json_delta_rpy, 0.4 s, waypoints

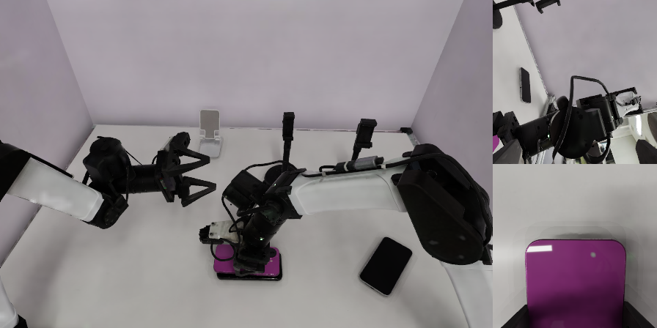R 238 19 30, 4 34 -94, 100 -3 3, 71. L 303 89 225, 5 -100 7, -23 5 97, 93. Camera -170 4 676, 75 1 -67, 2 -100 1

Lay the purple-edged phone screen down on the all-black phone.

{"right": {"position": {"x": -7.1, "y": -6.9, "z": -7.0}, "rotation": {"roll": -1.3, "pitch": 2.1, "yaw": 0.9}, "grip": 0.53}, "left": {"grip": 1.00}}
